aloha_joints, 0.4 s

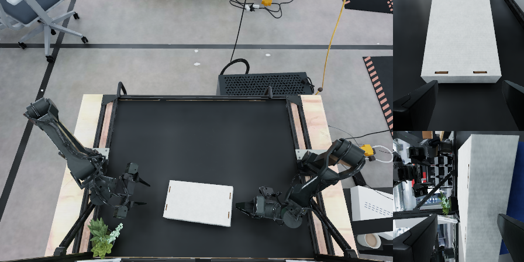R joints 54 103 25 56 60 108, -179 -139 104, 14 97 -18, -1 -18 -98, 55. L joints -49 56 29 -18 -34 -26, -142 211 144, -10 -81 -58, -99 13 -2, 60. Camera -294 19 1025, 42 0 -91, 1 -100 0
[-0.857, 0.975, 0.513, -0.306, -0.590, -0.461, 0.75, 0.936, 1.789, 0.438, 0.978, 1.042, 1.880, 0.68]

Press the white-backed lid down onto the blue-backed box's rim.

[-0.857, 0.975, 0.513, -0.306, -0.590, -0.461, 0.75, 0.910, 1.612, 0.510, 0.615, 0.989, 1.970, 0.31]
